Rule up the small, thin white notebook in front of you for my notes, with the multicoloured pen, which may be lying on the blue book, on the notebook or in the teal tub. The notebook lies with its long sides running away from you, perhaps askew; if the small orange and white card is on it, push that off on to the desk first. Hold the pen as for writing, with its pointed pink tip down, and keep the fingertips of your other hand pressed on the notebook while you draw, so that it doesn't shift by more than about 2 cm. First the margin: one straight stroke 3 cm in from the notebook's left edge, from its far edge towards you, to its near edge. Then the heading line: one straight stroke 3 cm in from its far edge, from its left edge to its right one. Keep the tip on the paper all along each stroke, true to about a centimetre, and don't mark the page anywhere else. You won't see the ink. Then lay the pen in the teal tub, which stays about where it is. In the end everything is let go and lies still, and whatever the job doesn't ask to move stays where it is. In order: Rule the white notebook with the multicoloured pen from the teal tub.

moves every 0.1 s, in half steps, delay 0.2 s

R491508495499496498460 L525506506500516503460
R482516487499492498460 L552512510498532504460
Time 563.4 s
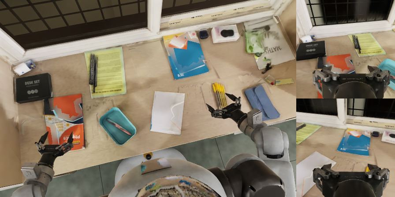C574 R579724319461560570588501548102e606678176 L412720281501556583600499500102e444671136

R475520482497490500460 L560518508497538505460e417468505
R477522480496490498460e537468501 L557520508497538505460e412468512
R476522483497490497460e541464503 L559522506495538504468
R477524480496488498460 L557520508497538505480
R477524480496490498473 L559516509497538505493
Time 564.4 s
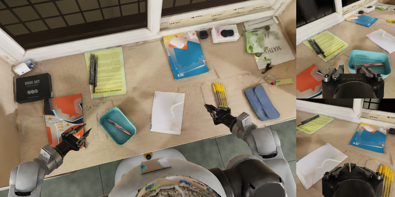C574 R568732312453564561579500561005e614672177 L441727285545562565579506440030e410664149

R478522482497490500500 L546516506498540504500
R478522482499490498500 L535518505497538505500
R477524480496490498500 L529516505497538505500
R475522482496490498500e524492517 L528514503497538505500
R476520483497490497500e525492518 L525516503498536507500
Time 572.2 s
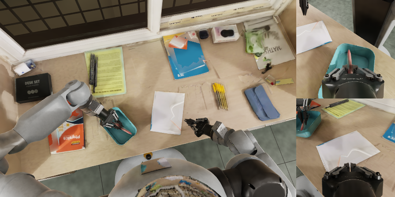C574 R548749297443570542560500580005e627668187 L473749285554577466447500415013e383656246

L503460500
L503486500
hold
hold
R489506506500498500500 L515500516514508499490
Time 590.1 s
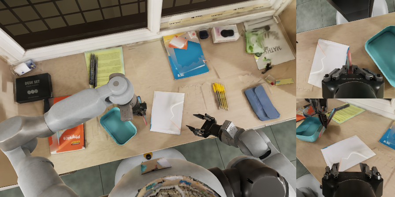C574 R551736294442571541558501581059e634654187 L497739299528595488405526486013e398663265

L449504484481494508490e485448510
Re509488508 L449506487482494509490
Re510488510 L442510472475492510490
L449510482479492509490
L457510485482492507490e493460508
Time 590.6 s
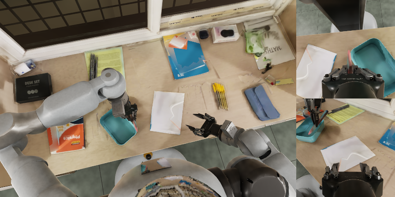C574 R551736294442571541558501581059e635654188 L484740291523592468404515476013e395655266

L459508481482494507490e494454512
L453510486483494508490
L467508491487494506490
L475512494491496505490e500472510
Re508488507 L481514495493498503490e503464516
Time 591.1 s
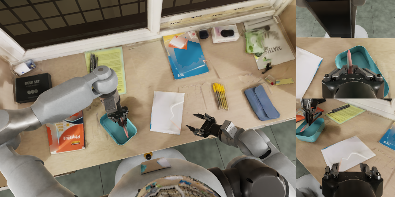C574 R551736294442571541558501581059e635653189 L476742286520588456405507471013e393650266

Re509486508 L482512497494498502490
L488508497496498501490
L490506498496498501490e504470512
L490508498497498503490e508460519
L486508501498498504490
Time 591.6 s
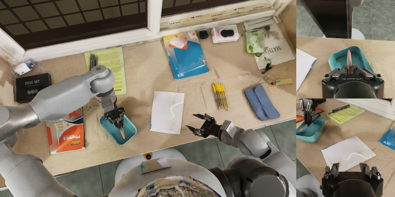C574 R551736294442571541558501581059e636652190 L472744283520585451405504468013e394645269

L489506499497498503490
L492506499e508476514
Re507490505 L497504500e508476514
Re507490505 L497500503
hold
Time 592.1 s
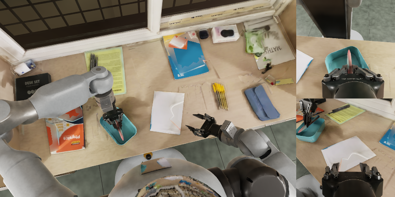C574 R551736294442571541558501581059e637652190 L470746283519584449406501467013e395640271

hold
hold
L500516503497500500490
L498530501
L497526500
L497520500e509492511
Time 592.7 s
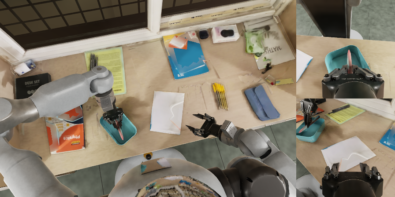C574 R551736294442571541558501581059e637651191 L470748283519584449405501468013e396639272

L498522501e510490512
L496522501
L497516503
L499514498
L499514498
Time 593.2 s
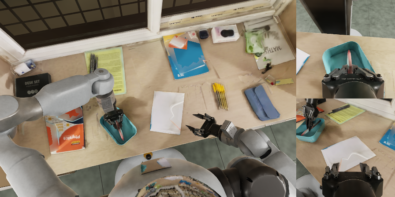C574 R551736294442571541558501581059e637651191 L470753283519584449405501467013e399640275

L499514498
L500512500e506494508
L500510500e506492508
L498508501
L498504501
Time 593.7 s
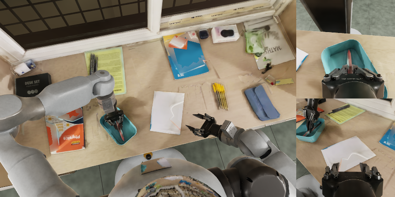C574 R551736294442571541558501581059e637651191 L470756283519584448405501467013e399641275

hold
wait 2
L499502498500498500516
L499500498500498500516
L497498500500500500514
L499496498500500500505
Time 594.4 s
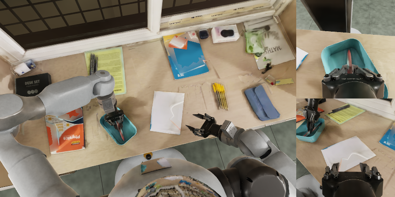C574 R551736294442571541558501581059e637651191 L470757283519584449406501467019e400640276

L500480500
L498464501
L498442504
L500430503
L499420511
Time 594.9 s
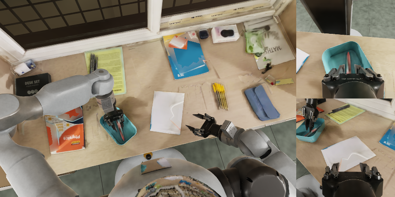C574 R551736294442571541558501581059e637651191 L469750283519583448406500466028e398636275

L496416514
L493414526503500500516
L489416532503500500516e504434499
L493452523502500499511e507454502
L495488509
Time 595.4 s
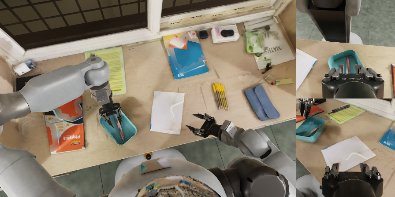C574 R551736294442571541558501581059e637651191 L469729287520584449406501466041e396626273

L496502495
hold
hold
hold
hold
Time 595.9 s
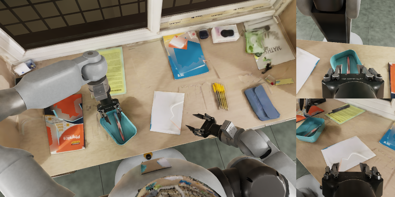C574 R551736294442571541558501581059e637651191 L468727289519584449406501467043e396621273

hold
hold
hold
hold
hold
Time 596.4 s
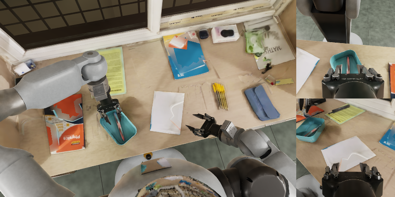C574 R551736294442571541558501581059e637651191 L468727288519584449406501467043e396621272

hold
hold
hold
hold
hold
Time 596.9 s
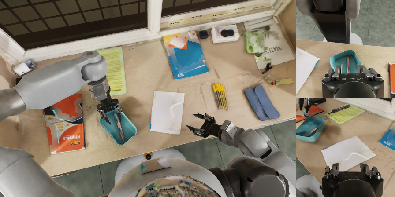C574 R551736294442571541558501581059e637651191 L468727288519584449406501467043e396621272

done
